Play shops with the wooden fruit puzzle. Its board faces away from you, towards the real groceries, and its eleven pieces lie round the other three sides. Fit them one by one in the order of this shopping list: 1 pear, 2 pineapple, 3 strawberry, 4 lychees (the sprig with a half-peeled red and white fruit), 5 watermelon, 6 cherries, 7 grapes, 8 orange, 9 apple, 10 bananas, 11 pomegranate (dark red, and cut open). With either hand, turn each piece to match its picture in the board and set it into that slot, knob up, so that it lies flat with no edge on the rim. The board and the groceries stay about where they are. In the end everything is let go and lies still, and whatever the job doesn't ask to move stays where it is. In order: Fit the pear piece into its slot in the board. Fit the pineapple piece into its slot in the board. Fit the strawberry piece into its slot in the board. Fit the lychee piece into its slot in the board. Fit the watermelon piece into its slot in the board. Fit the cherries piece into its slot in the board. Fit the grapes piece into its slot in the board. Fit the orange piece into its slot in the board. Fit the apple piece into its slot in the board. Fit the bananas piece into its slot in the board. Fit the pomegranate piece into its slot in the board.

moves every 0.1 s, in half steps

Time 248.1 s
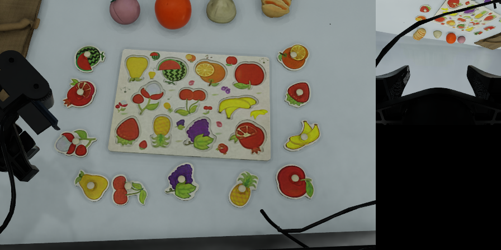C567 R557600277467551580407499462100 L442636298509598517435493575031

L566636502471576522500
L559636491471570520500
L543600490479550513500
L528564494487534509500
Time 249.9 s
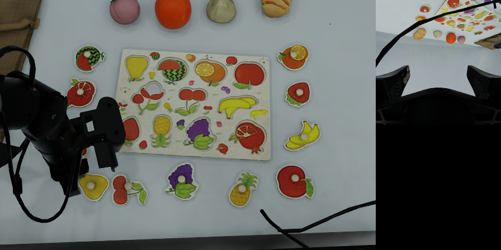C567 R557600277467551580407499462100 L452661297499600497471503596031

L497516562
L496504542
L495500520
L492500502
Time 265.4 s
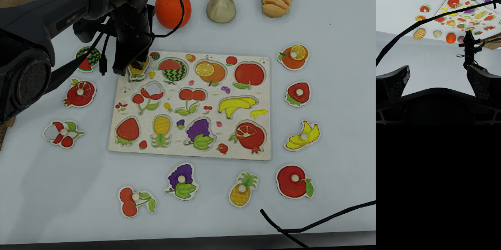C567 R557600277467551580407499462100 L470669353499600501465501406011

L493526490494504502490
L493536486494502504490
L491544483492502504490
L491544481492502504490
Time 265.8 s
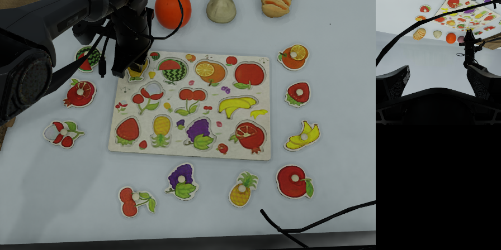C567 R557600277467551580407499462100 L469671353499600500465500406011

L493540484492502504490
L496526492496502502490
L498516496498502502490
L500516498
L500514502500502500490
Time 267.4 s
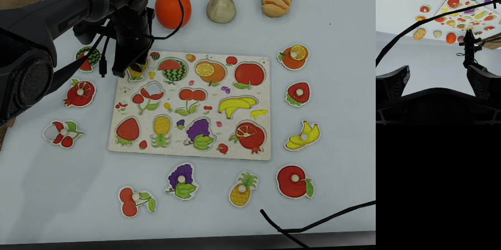C567 R557600277467551580407499462100 L469671353499600500465500407011

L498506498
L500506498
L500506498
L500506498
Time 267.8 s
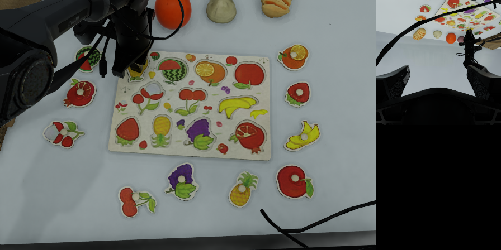C567 R557600277467551580407499462100 L469671353499600500464500407011

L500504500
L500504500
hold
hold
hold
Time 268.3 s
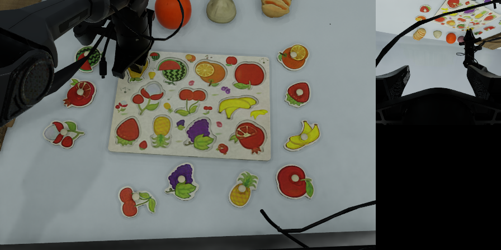C567 R557600277467551580407499462100 L469671353498600500464499407011

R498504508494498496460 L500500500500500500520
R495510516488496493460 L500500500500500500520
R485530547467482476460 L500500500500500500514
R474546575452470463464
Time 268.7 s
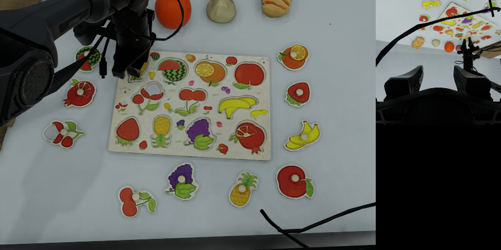C567 R556604281467564570409499458046 L469671353498600500464499407030

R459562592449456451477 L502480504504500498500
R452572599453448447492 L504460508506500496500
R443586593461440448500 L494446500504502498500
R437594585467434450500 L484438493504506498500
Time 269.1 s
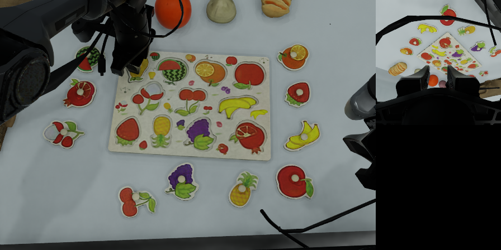C567 R548618294473589536426505433030 L469668353499600501463501407030

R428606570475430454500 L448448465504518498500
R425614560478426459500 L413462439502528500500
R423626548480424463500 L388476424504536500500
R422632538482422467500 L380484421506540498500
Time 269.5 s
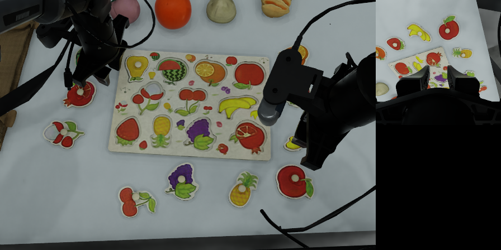C567 R537638303487599510460504408030 L455663342499600500450499413030

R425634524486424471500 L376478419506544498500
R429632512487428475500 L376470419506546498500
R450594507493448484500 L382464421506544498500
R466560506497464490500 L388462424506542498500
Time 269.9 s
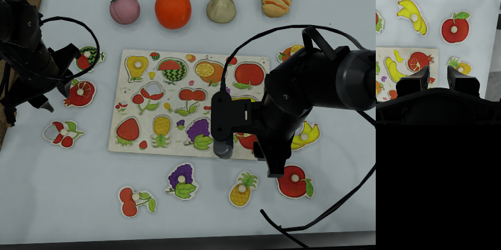C567 R528658304499600498494498400030 L434659327500600500430500428030

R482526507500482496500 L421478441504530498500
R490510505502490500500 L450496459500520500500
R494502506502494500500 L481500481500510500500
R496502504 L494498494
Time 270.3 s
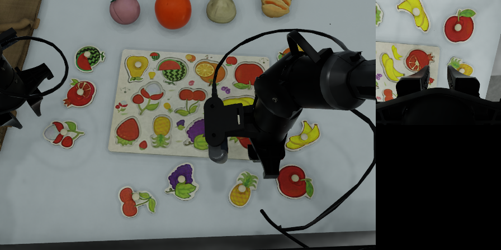C567 R526660305499600498499498400030 L425659321500600499423500437030

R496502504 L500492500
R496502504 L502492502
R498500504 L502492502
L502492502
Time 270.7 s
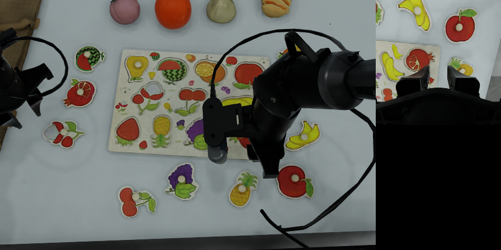C567 R526660305500600498500498400030 L425658321501600499422500437030

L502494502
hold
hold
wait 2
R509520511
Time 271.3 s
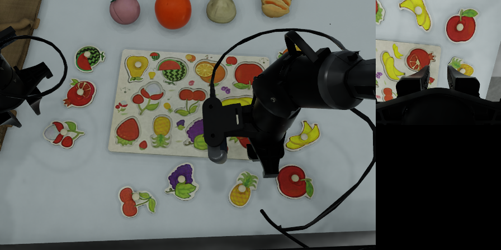C567 R526660305500600498501498400030 L425658321501600500422501437030

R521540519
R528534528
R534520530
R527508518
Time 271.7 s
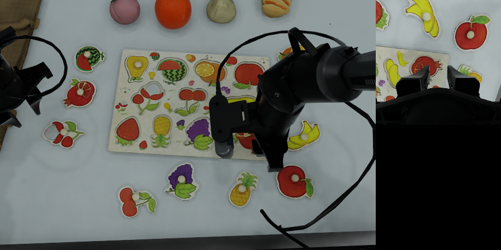C567 R529665309499600499502499400030 L425658321501600500422501437030

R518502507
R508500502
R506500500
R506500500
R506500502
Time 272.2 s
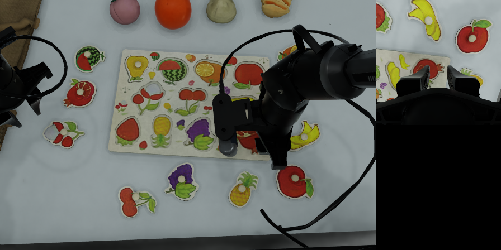C567 R530665310499600499502499400030 L425658321501600500422501437030

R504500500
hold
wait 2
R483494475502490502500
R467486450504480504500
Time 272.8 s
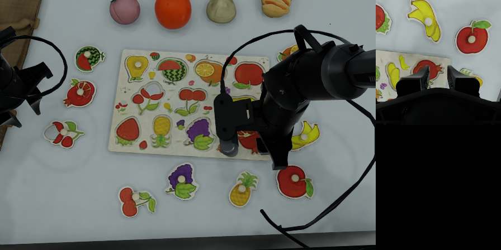C567 R530665309499600499504499400030 L425658321501600500422501437030

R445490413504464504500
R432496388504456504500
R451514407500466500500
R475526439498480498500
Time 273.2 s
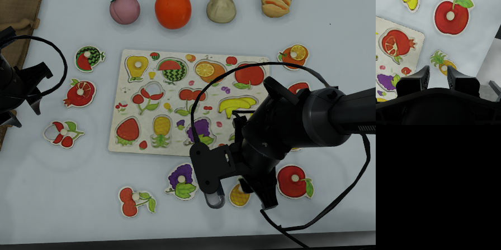C567 R521665294498600499524499403030 L425658321501600500422501437030

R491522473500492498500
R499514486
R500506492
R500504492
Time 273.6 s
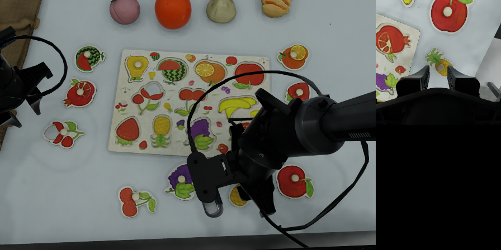C567 R520667292498600499526500403030 L425658321501600500422501437030

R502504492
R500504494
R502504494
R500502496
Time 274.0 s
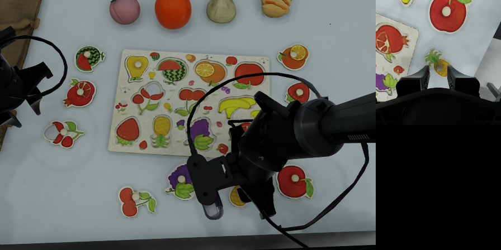C567 R521667292499600499526499404030 L425658321501600500422501437030

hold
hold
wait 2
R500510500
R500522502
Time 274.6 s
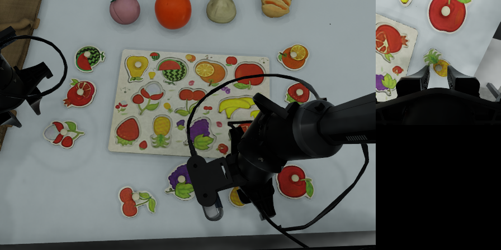C567 R521668291499600499527499404030 L425658321501600500422501437030

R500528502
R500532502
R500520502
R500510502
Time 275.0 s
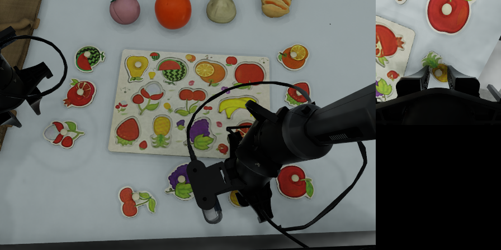C567 R521673291499600499527499404030 L425658321501600500422501437030

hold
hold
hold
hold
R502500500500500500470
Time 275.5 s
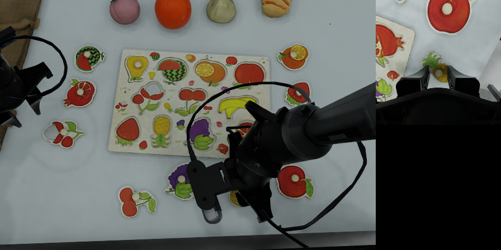C567 R521673291499600499527499404030 L425658321501600500422501437030

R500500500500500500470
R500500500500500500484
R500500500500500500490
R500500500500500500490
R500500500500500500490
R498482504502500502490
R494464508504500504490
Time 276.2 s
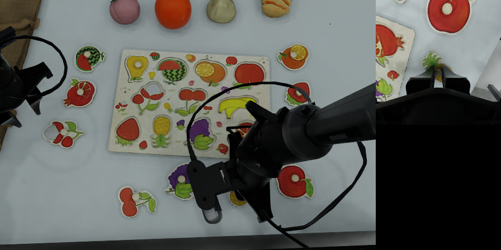C567 R520672292498600500527500404011 L425658321501600500422501437030

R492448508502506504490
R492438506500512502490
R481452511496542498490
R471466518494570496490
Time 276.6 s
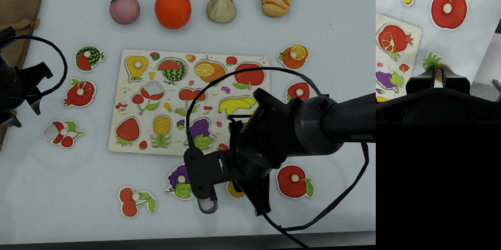C567 R519665294498600501515501401011 L425658321501600500422501437030

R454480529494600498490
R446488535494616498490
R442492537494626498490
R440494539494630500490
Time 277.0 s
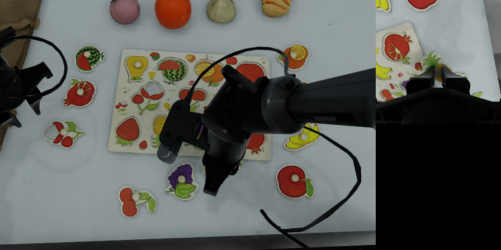C567 R511664299500600501462500407011 L425658321501600500422501437030

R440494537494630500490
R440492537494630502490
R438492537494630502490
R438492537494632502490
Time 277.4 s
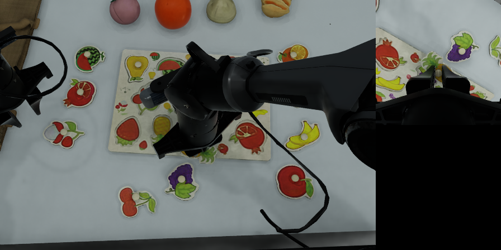C567 R501664305500600500410500456011 L425658321501600500422501437030

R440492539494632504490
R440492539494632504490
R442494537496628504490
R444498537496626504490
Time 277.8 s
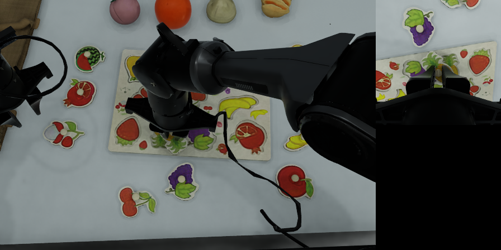C567 R489664311498600501404498526011 L425658321501600500422501437030

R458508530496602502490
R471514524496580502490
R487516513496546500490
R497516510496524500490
